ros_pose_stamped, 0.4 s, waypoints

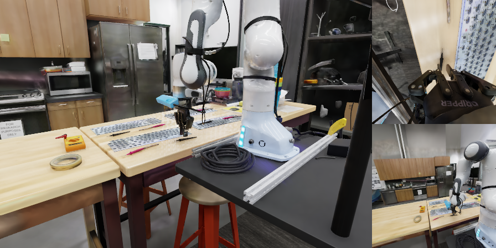R 286 105 34, 0 -1 -100, 98 -20 0, 26. Camera -413 720 358, 71 -64 -29, -67 -74 -1
pose: {position: {x: 0.2862, y: 0.1050, z: 0.0342}, orientation: {x: 0.776, y: 0.631, z: -0.003, w: 0.003}}
gripper: {position: 0.0258}

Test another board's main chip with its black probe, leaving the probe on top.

pose: {position: {x: 0.2828, y: 0.1031, z: 0.0154}, orientation: {x: 0.775, y: 0.632, z: -0.002, w: 0.002}}
gripper: {position: 0.0265}
